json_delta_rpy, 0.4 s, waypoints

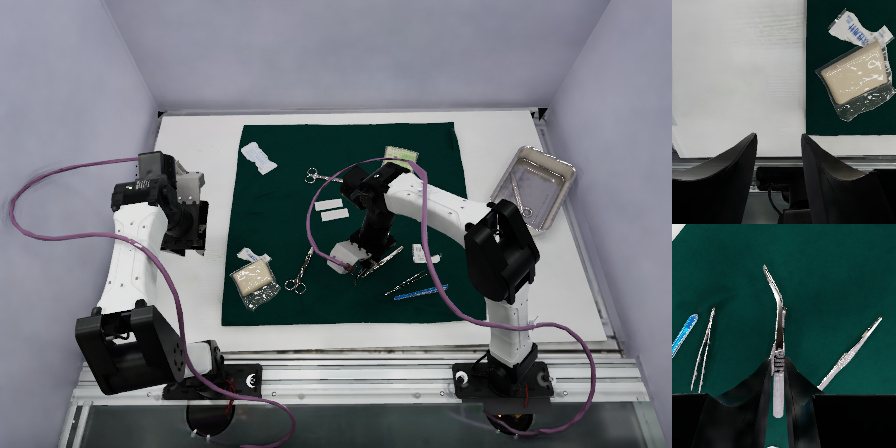R 249 -35 70, -34 21 -92, 64 77 -5, 11. L 242 346 152, 28 0 -96, 0 -100 0, 38. Camera -161 42 963, 49 0 -87, -1 -100 0

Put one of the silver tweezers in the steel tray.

{"right": {"position": {"x": 67.1, "y": -124.1, "z": 23.9}, "rotation": {"roll": 1.4, "pitch": -1.4, "yaw": -40.6}, "grip": 0.00}, "left": {"position": {"x": -0.1, "y": -0.3, "z": 0.0}, "rotation": {"roll": 0.0, "pitch": 0.1, "yaw": 0.0}}}
